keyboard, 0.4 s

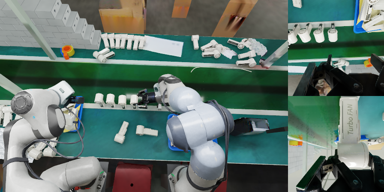R -49 982 462, -91 42 4, -5 0 -100, 58. L -351 725 346, 0 89 46, -100 -2 4, 85. Camera 1114, 2 89 45, 100 -2 0

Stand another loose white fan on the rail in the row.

R> r1 x35 L> x1
